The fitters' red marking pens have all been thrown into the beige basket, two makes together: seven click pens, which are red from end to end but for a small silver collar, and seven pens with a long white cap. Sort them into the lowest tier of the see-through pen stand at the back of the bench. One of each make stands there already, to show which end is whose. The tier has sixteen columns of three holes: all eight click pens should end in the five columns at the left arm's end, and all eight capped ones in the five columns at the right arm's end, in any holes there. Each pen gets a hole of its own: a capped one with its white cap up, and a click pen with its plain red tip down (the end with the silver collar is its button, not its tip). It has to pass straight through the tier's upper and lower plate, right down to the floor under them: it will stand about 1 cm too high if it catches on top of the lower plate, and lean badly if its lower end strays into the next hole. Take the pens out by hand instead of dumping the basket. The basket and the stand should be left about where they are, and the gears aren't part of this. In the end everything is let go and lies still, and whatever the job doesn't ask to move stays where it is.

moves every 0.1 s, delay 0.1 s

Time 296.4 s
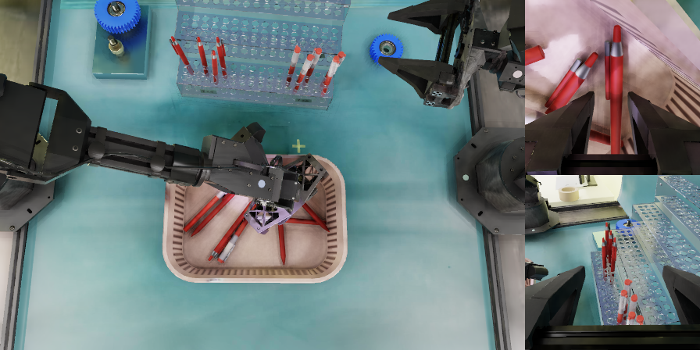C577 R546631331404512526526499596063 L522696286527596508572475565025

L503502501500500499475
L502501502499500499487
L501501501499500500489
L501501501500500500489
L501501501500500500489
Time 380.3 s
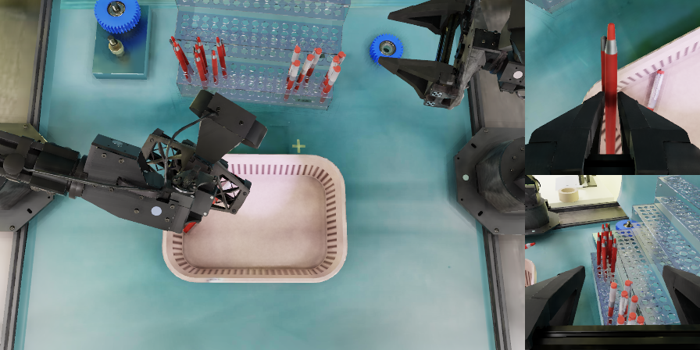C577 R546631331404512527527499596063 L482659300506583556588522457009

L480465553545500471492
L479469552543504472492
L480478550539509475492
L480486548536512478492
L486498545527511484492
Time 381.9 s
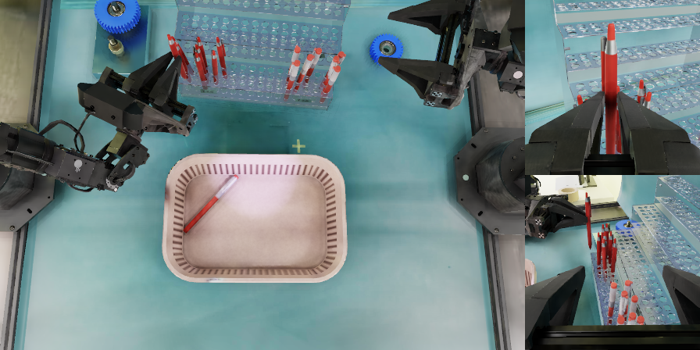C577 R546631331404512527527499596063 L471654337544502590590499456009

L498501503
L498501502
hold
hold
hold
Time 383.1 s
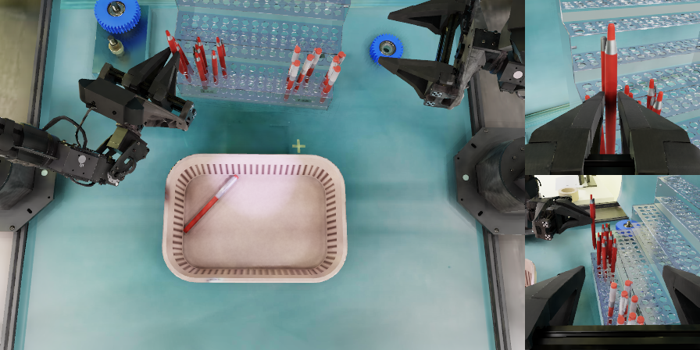C577 R546631331404512527527499596063 L470656339543501590590500457009

L500506503
L499506503
L499507502
L499506502
L500503501
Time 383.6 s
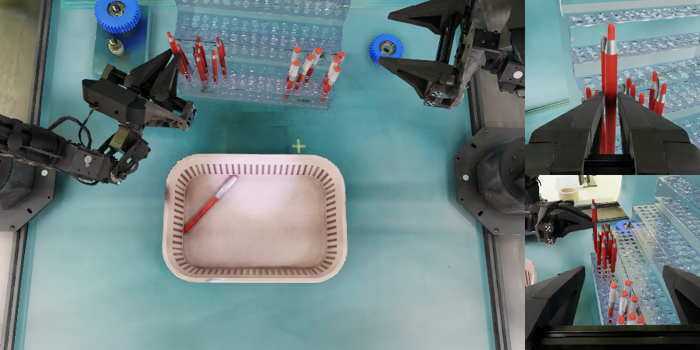C577 R546631331404512527527499596063 L470659340543501590590500457009

L499502501
hold
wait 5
L499503501
L500506500
L500508500
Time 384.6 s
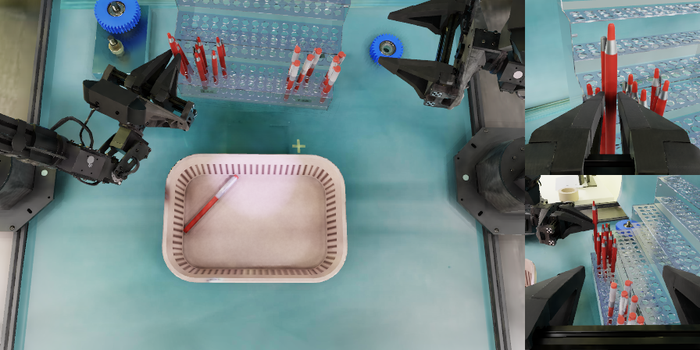C577 R546631331404512527527499596063 L470659340543501590590500457009

L500507500500500501492
L500507499
L500507499
L500507499
L500508499
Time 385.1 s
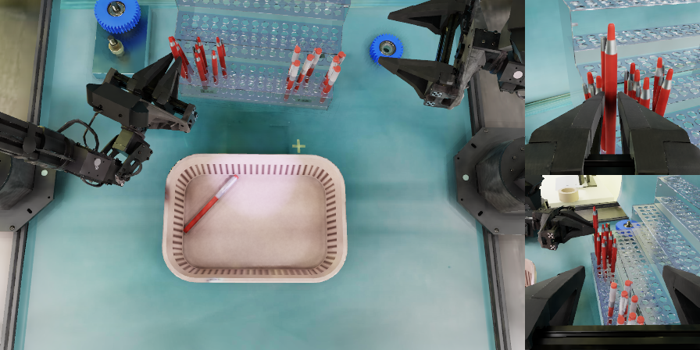C577 R546631331404512527527499596063 L470662341542502591591500458009

L501508499
L501507499
L502507499
L502507499
L503506499
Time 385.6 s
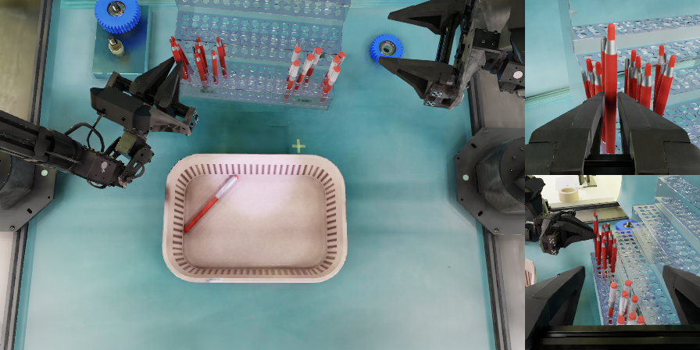C577 R546631331404512527527499596063 L470666341542502591591501458009

L503506499499500499492
L504506499
L504505500
L504504500
L504505500
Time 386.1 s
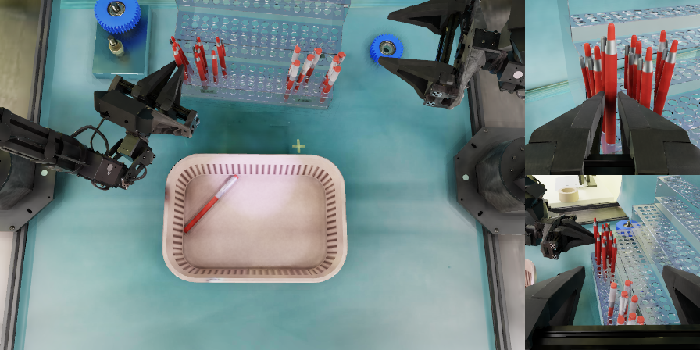C577 R546631331404512527527499596063 L470669341543503590590501457009

L503505499
L503505500
L504506501498500498492
L504505501
L502503501
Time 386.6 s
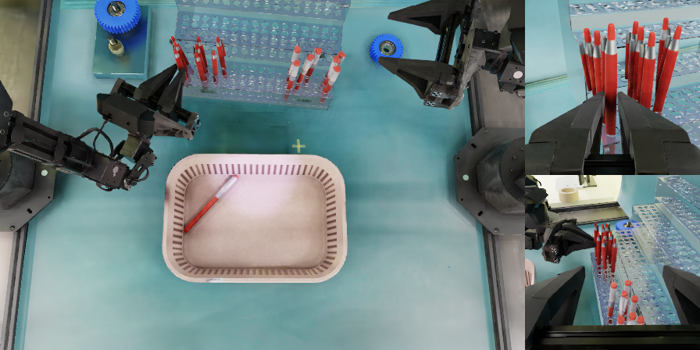C577 R546631331404512527527499596063 L470672341542503590591500457009

L500501500499500500492
hold
hold
hold
hold
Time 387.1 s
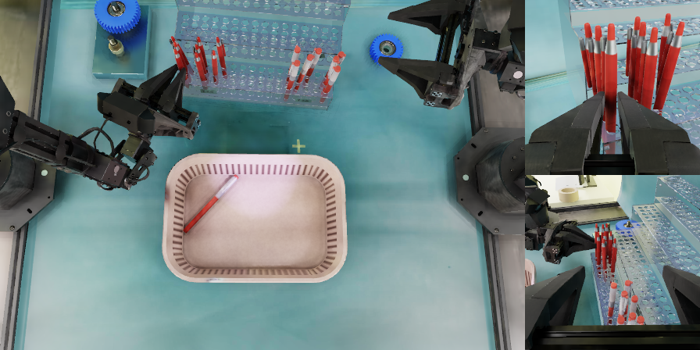C577 R546631331404512527527499596063 L470673341543504590590499457009

R497502497496500499500 L500499500500500500514
R493505494492500499500 L500499500500500500507
R481510486482501498500 L499497497498500501500
R471515479473502496500 L497495493497500502500
R464519474466505494500 L493489484492500504500
R461521472464507491500 L491485476488501505500
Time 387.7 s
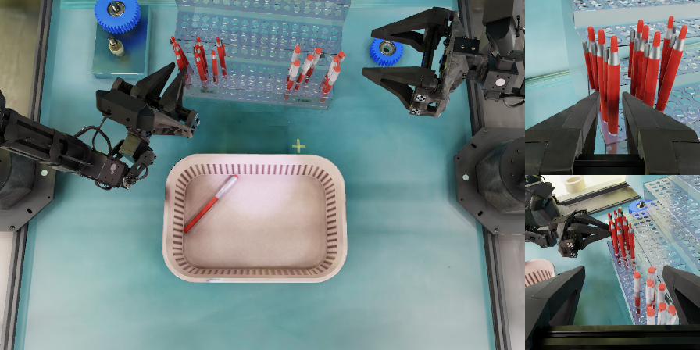C577 R541635328405520526529518594063 L469672341541506591591499459016

R457524470462513488500 L492483479483505504500
R454525469461517486500 L493484487480507503500
R451526465462523485500 L494484496479509502540
R451527464463528483500 L495483501479511500540
R452525465468532483500 L495481503481514499535
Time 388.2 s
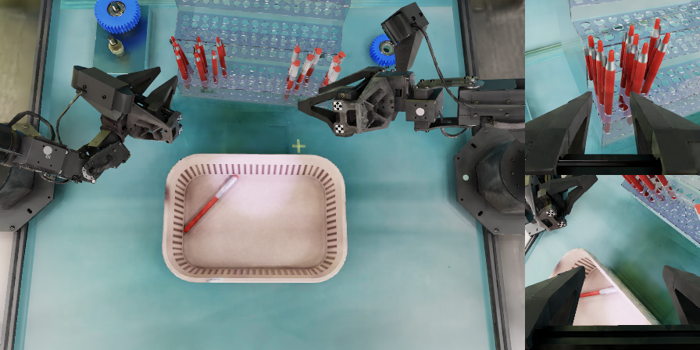C577 R520649313421556524559562552063 L466664334548533581587493452038

R454523467471534483500 L496480503483516499515
R458521469475535485500 L496479502487518498506
R461519470477535487500 L496478502490520497500
R464515472480533489500 L497478502495521497500
R465514473482532489500 L497477503498521496500
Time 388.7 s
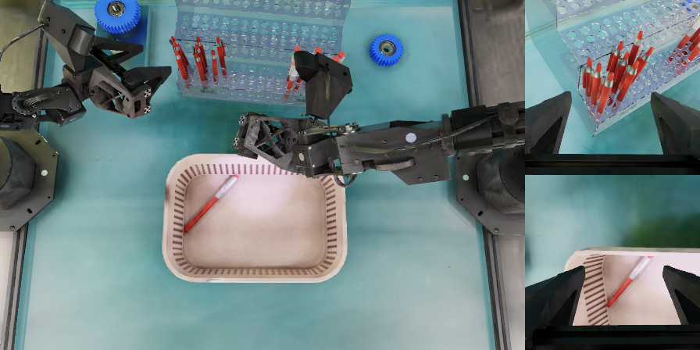C577 R501662300453584528584552483063 L463654336567547558572480434062

R467512475485531490500 L497477503502521495500
R469510476486530492500 L498476502504521494500
R480518477490521495500 L497477502508521494500
R489526478494513498500 L498476502510521494500
R496521483498505500500 L498474503511520492500
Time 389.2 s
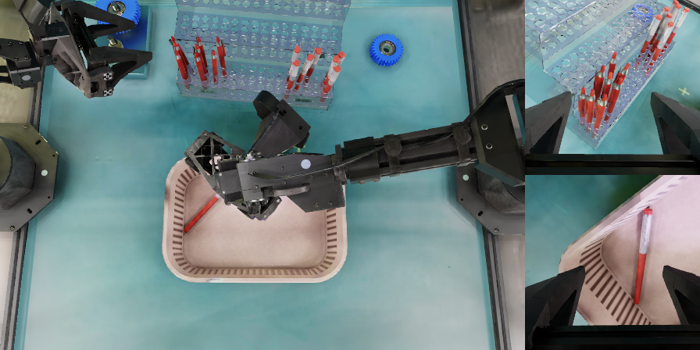C577 R489674290478595523572531438063 L460644338585538537546482413062

R499513487 L498473503511520490500
R500501493 L499470505513520488500
R501495497 L500468506513520486500
R501492500 L501474506509516488500
R501492500 L501479505506511490500
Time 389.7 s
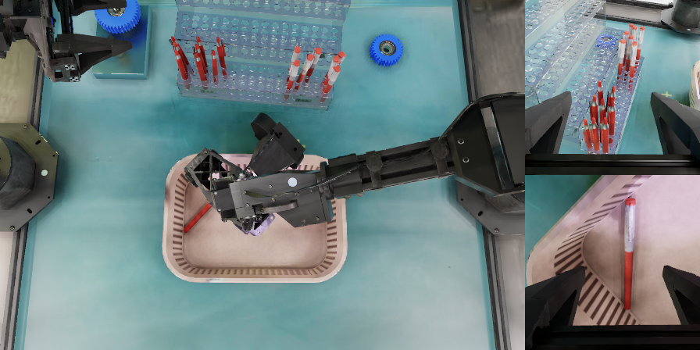C577 R488681286479596521570529435063 L458635339597520516517496402062

R501492500 L502486504503506493500
R501491500 L503490504501503496500
R500490500 L503493504
R501491499 L503493504
R500491500 L503493505
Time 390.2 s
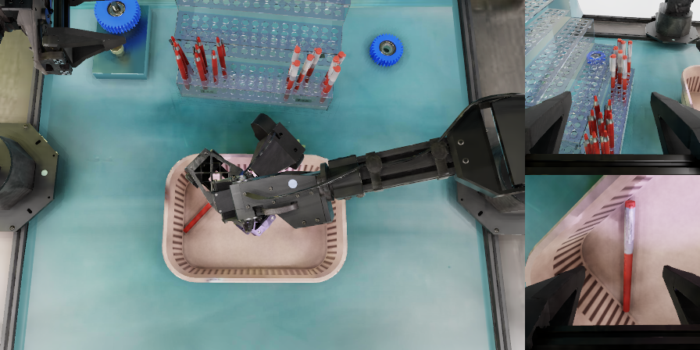C577 R489681286480595522571530436063 L458632339598515510510499400062

R500493500 L503494505
R500496500 L502495504
L501497502
L500497501
hold
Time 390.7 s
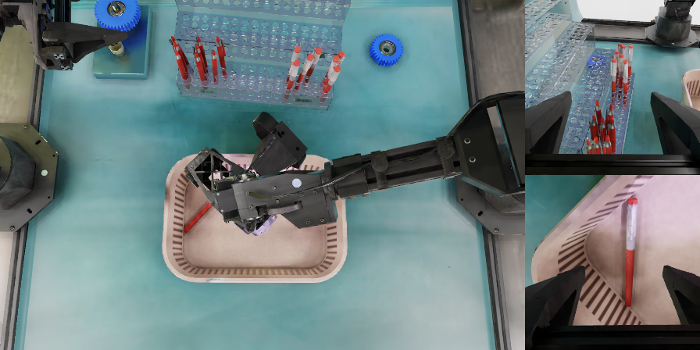C577 R489679286478595522570531436063 L458630340599513509509499400062

hold
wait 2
R500508503499500500462
R500515506498500499462
R499528508495499501474
R498538508493498502493
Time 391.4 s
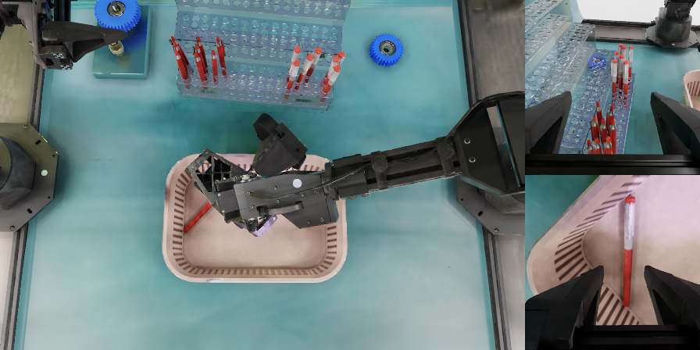C577 R489681285477595520571531436029 L458630340599513509509499400062

R497542511493499502500
R497540510495500501500
R495533508
R492526507499500500500
R493521506
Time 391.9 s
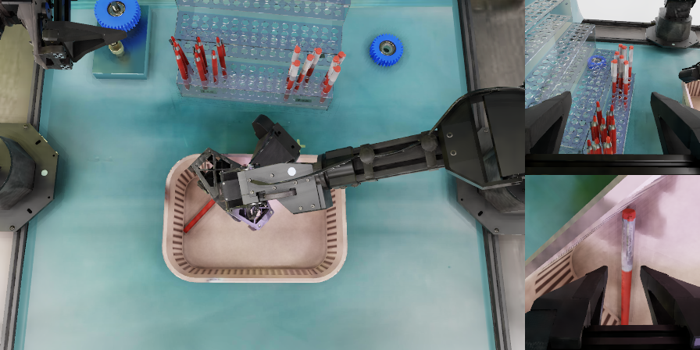C577 R487693287473595513571529435026 L458630340599513509509499400062

R494516507
R497510504
R499504501
R500504502
R500505502
R500504503
R500504503
R500505503
R500504503
R500504503
R500504501
R500503501
R500503501
R500503501
R500503501
R500503501
R501503501
R500502501500499500474
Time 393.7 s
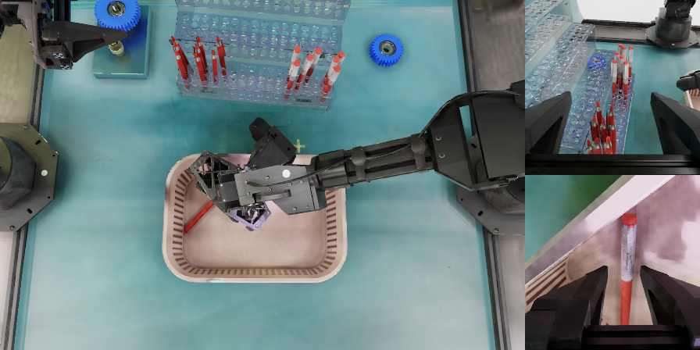C577 R486696287472595513571529436026 L458630340599513509510499400062

R500502501500499500474
R501502501500500500487
R501501501500500500492
R501501501500500500492
R501501501500500500492
